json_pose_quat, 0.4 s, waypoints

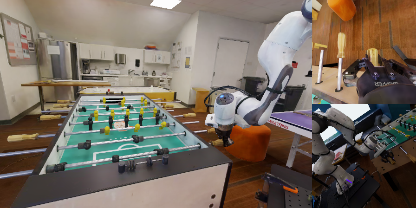R 426 -280 73, 3 -55 -83, -79 50 -36, 37. Camera 263 575 481, 60 -76 -26, -78 -63 6
{"arm": {"position": [0.426, -0.280, 0.073], "rotation": [0.114, 0.422, -0.859, 0.266], "gripper": 0.037}}

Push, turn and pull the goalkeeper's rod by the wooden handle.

{"arm": {"position": [0.431, -0.273, 0.074], "rotation": [0.036, 0.403, -0.848, 0.343], "gripper": 0.018}}
